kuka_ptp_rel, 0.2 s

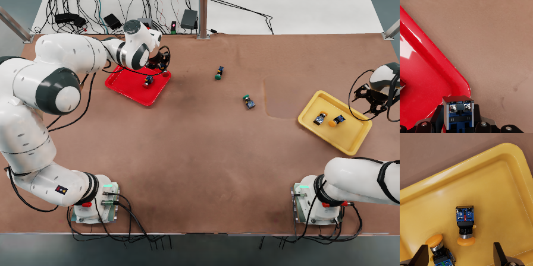R joints -19 -10 -12 -149 0 140 32, 371 -741 170, 0 0 -100, -88 -48 0, 72. L joints -23 29 -2 -108 0 154 -46, 646 233 123, 25 -15 -96, 35 -91 23, 36. Camera -76 14 1034, 34 1 -94, 1 -100 -1

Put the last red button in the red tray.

R: GRIP(72.8)
L: PTP_REL {A1 4.77, A2 -1.32, A3 0.13, A4 -1.19, A5 -1.13, A6 -1.19, A7 6.08}
L: GRIP(0.0)
